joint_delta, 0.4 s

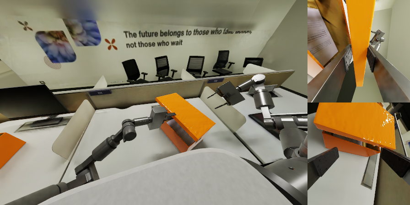R joints 156 -28 -109 -46 104 123 -125, 448 -605 298, 12 79 -61, 81 28 52, 92. L joints -115 -106 157 -95 -29 42 -78, 415 -246 286, 12 -96 -23, -3 -24 97, 27. Torso joints 371. Base. Head -14 40. Camera 58 -17 756, 74 -19 -64, -26 -96 -2

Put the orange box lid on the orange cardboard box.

R500500500500500500500501 L500503502511480482516473 B500500500 E500499
